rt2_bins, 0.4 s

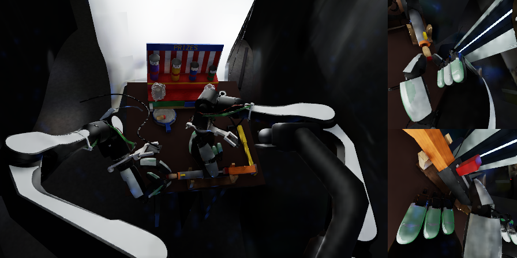R 263 -49 50, -90 34 -27, -29 0 96, 29, tips 45 99 68, 47 45 73, 21 76 6, 35 73 -11, 48 72 -25. L 269 90 44, 23 -73 -65, -94 2 -35, 13, tips 31 -90 71, 31 -49 73, 20 -73 13, 36 -71 1, 49 -73 -16. Camera -34 159 800, 52 -20 -83, -16 -98 13

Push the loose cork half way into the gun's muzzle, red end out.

0 128 128 128 128 128 128 255 128 128 128 128 128 128 128 128 128 128 128 128 128 128 128 128 127 129 123 131 123 255 128 128 128 128 128 128 128 128 128 128 128 128 128 128 128
